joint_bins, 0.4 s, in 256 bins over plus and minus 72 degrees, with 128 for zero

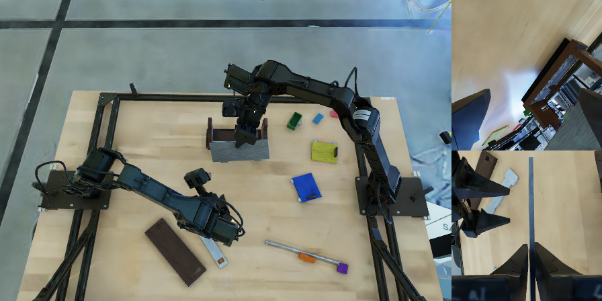R joints -25 126 118 -75 -36 -11, 106 -14 168, -50 33 -80, 82 -12 -56, 4. L joints -19 121 85 -58 -52 136, -1 56 89, 75 -21 -62, 64 47 61, 79. Camera -311 15 1023, 42 1 -91, 2 -100 0

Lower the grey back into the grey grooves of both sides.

118 121 135 138 155 103 0 133 124 118 159 125 82 255
